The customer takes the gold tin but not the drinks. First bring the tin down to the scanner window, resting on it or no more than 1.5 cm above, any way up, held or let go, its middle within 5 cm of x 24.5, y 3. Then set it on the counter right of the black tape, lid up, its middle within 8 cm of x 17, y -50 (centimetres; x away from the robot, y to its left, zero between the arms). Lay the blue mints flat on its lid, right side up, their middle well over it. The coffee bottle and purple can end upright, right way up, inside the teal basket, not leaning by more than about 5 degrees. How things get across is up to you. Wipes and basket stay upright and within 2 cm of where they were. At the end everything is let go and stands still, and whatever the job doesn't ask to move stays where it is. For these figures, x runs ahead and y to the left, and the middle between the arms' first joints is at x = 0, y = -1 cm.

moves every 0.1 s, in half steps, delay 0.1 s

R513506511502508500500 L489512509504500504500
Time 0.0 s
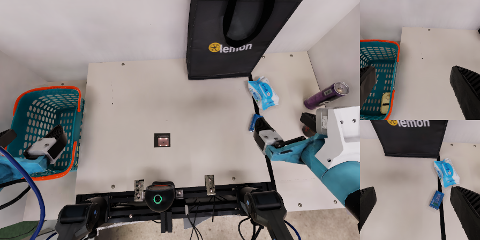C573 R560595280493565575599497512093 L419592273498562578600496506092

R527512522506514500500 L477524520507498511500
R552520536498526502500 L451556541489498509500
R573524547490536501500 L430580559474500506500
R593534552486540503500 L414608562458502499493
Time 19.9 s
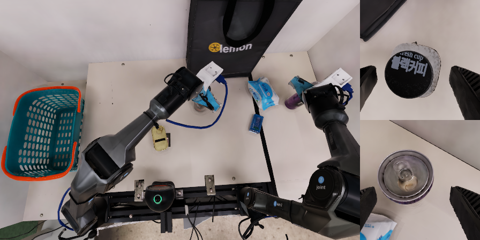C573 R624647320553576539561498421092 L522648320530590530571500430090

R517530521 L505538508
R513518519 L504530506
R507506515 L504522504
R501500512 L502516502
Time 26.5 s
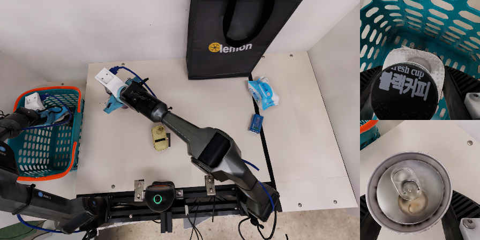C573 R436653325449576540560499580057 L359689313482591537589499545066

R494510500 L502518494
R494510500 L503516492
R494506500500500502530 L503516492498500500527
R496508500500500502530 L503516492498500500527
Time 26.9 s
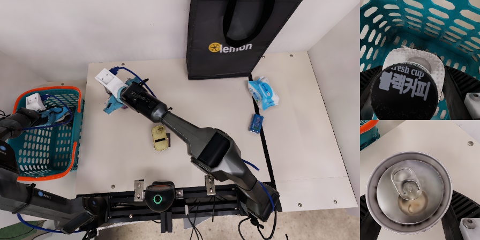C573 R436653325448576540560499580059 L359689313482591537589499545068

R496506500500500502525 L502514494498500500522
R498506500500500500507 L502510494498500498505
R498506500 L502506496
R500504500
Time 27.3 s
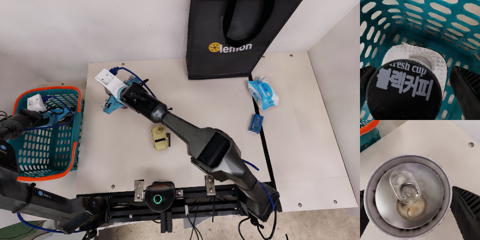C573 R436653325448575540560499580086 L359691313482591537589499545091

hold
hold
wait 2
R511486493 L502474498
R521474485 L504448498
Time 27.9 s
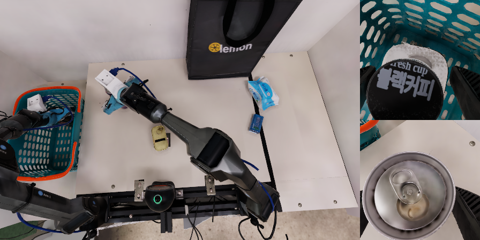C573 R436654325448576540560499580086 L359691313482591537589499545091

R542468465494508496500 L510404497
R556462450492516493500 L514368497502504502500
R573470431487528489500 L535348492502510504500
R590484418481536483500 L555342486502514504500
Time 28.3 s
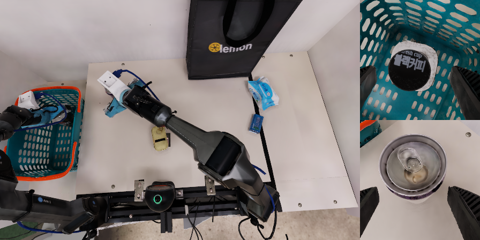C573 R443649317453578540565501576086 L362675310484592536590499544091

R600500411475542478500 L584354478500520502500
R604508409474544476500 L600366473500522502500
R606512409471546478500 L616384472498526502500
R607512407469548480500 L628396471498528502500
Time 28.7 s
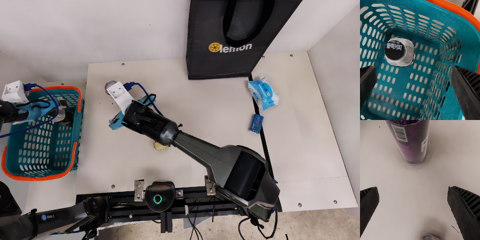C573 R456648304468587538579502561086 L374654308487591538594499535091

R602512413469548482500 L640414477496530500500
R598512416471546484500 L645424484496532500500
R585512428475538486500 L648430504498532502500
R575512435475534488500 L647428522500532502500
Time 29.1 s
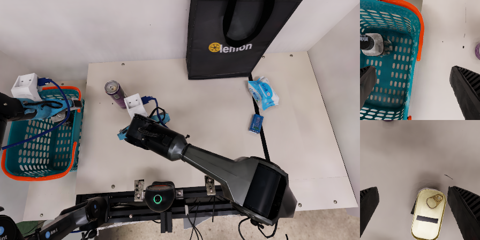C573 R470649290485594530592502539086 L398641305495592538599498517091

R556510448480526493500 L640430540502532502500
R545508457484520493500 L637432549502530502500
R530506472490512495500 L621450552502526502500
R521502483494508496500 L605466551502522502500
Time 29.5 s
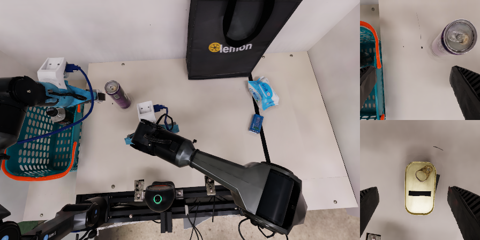C573 R477650283491597523596503527086 L422631312502592539600499497091

R517502491496504496500 L575488541502516502500
R515500493 L552502532500512502500
R515500493 L525504518500506502500
R515500493 L509498511
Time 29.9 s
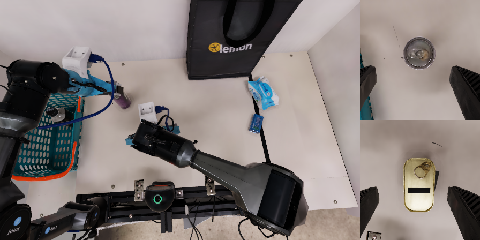C573 R478650282491597522597503525086 L436630318506593537599498487091

R512500495 L501490508
R508502497 L502488506
R504502498 L502488506
L500492504
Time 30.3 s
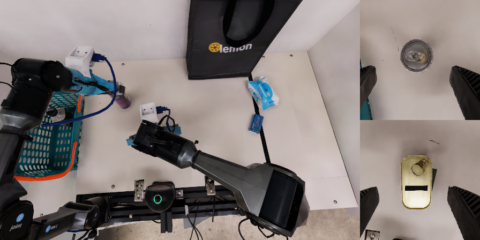C573 R479650282493597521597502524086 L436630319506592538599499486091

L498496502
hold
hold
hold
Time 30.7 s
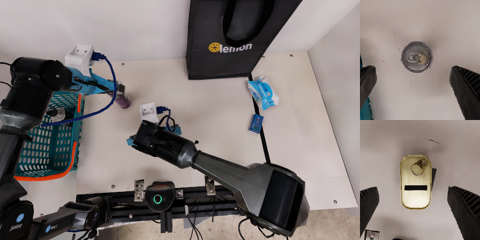C573 R479650281493597521597502524086 L436629319506592538599499487091

R500518500500502500500 L502522504494500502500
R500536500498504498500 L505542510490500501500
R500556500498504496500 L507568515484500503500
R494570504498504498500 L507584519484502503500
R492574505 L506580522488502501500
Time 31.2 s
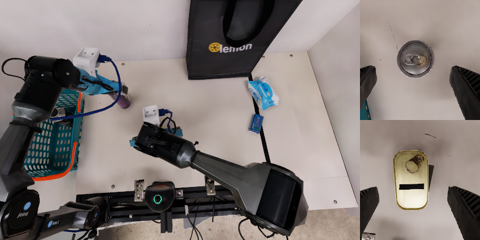C573 R481655280496598519598500522086 L437637320505595532599500487091

R491570507500502498500 L506574524494502502500
R491558509 L505562520
R491550509 L503556516
R493538510 L503542512
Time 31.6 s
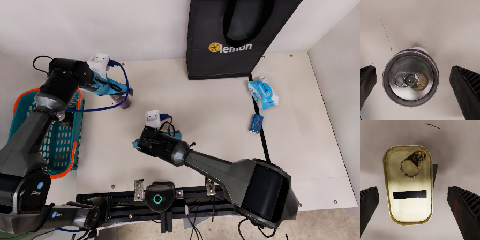C573 R481666280498598517598499520086 L437648323504596527599500486091

R493530510 L501532508
R495520510 L502518504
R495512510 L500510502
R495510510504498500460 L500506500500500500460
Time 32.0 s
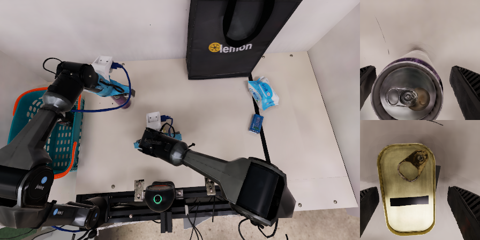C573 R481669280497598518598499519086 L438652325504596527599500486091

R495508510504498500460 L500506500500500500460
R495508510504498500460 L500506500500500500460
R497508508504498500460 L500506500500500500460
R497508508504498500460 L500506500500500500460
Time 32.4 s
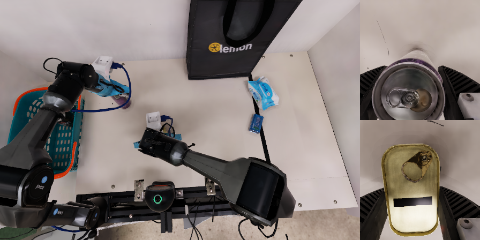C573 R480669280497598518598499519053 L438652325504596527599500486057

R498508506502498500460 L500506500500500500460
R498506504500498500460 L500504498500500500460
R498484502 L499488488
R498462500 L497470478
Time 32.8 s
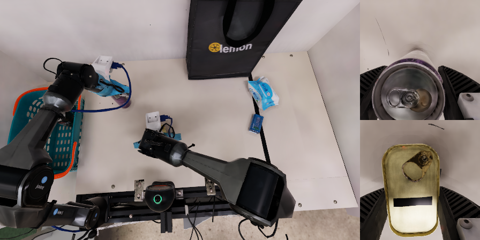C573 R480669281497598520598499520053 L438652325504596528599500486057

R500436500 L494448464
R500410500 L495428458
R500406498 L495428462
R498412498 L496438470
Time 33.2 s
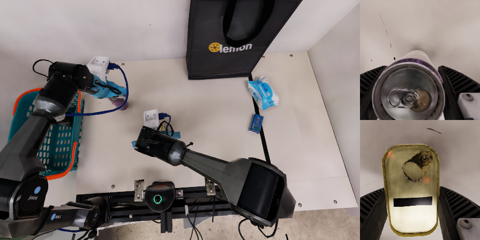C573 R480662281499598519598497521053 L437646319504596527599500486057

R498436496 L497456484
R498456496 L499468492
R498466496 L500476498
R498468496500500506490 L500478500
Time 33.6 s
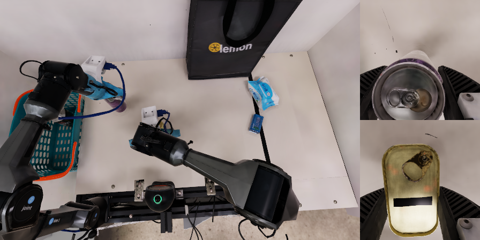C573 R480658281499598519598497521053 L436643317504596526599500486057

R496468496500500506490 L500478500
R496470498500500506490 L500478500
R498474498 L500482500
R498484500 L502488500
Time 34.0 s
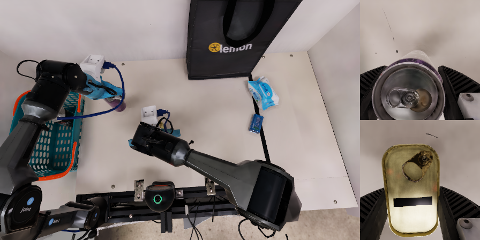C573 R479655281497598519598499521053 L436641317504596527599500486057

R500492500 L500496500
hold
hold
hold
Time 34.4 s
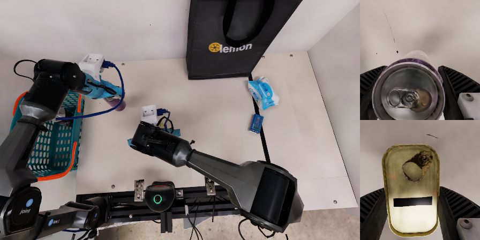C573 R479655281496598519598499521053 L437640317504596527599500486057

R524490500502504502490 L490478497506496498490
R546480497 L482456493512494497490
R591482492500510500490 L445444478514478497490
R625492490498514496490 L410444464514466497490
R649504488498518496490 L377464450510452499490
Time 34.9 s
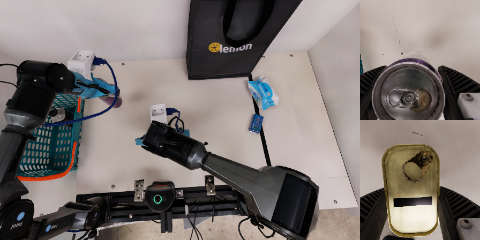C573 R489650280497598520599500517053 L433632316503594535600499492057

R657510489500518498490 L360478440506446498490
R659514489502518500490 L352492438502442498490
R659514489502516500490 L350498438500442498490
R659516489502516500490 L352510436498442498490
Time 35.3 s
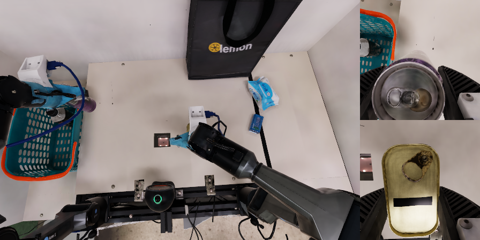C573 R517650278500598519600499505053 L410626307493592539597498522057

R659518489500516500490 L354518434494442498490
R657520489500514500490 L358540434488444495490
R657520489500514500490 L362554435484446493490
R657522489500514500490 L378588438481450491490
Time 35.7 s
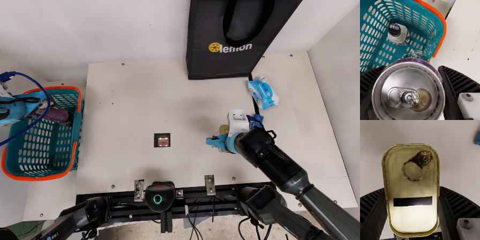C573 R548651275502598519600499492053 L382628295481593532583498556057

R657522489500514500490 L392614441479456489490
R657524489500512498490 L415638452487466491490
R657524489502510498490 L430650463494474496490
R655528492502510500490 L454652475498482498490
